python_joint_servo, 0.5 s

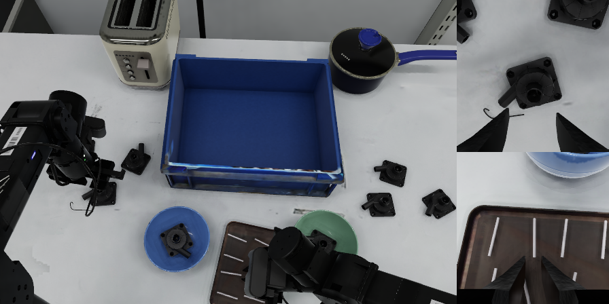R joints 58 77 40 -16 -12 -21, 142 -4 23, 8 62 -78, 99 -13 0, 15. L joints 5 99 79 -71 -1 14, 310 322 73, -2 1 -100, -19 -98 -1, 38. Camera 41 32 776, 44 1 -90, 3 -100 0
right.servo_j([1.020, 1.343, 0.690, -0.286, -0.211, -0.366])
right.gripper.move(0.015)
left.servo_j([0.085, 1.719, 1.385, -1.233, -0.010, 0.252])
left.gripper.move(0.038)

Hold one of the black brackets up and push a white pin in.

right.servo_j([1.047, 1.419, 0.711, -0.213, -0.193, -0.337])
right.gripper.move(0.014)
left.servo_j([0.086, 1.723, 1.292, -1.113, -0.006, 0.253])
